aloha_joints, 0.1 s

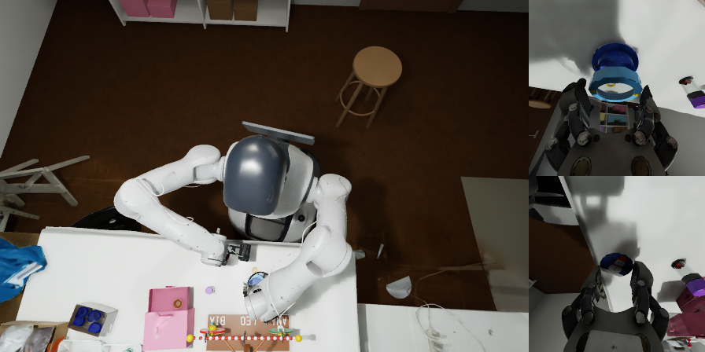R joints -132 60 140 -123 9 -17 59, 293 -118 48, 0 0 -100, 99 13 0, 55. L joints -53 -90 63 -92 -131 42 -31, 373 53 59, -18 -15 -97, 59 -81 2, 86. Camera 328 77 1340, -31 -8 -95, -25 97 0
[-0.918, -1.570, 1.094, -1.608, -2.278, 0.738, -0.540, 0.72, -2.310, 1.052, 2.435, -2.152, 0.159, -0.305, 1.026, 0.45]

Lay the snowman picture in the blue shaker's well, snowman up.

[-0.918, -1.570, 1.094, -1.608, -2.278, 0.738, -0.540, 0.39, -2.306, 1.050, 2.437, -2.151, 0.160, -0.312, 1.028, 0.12]
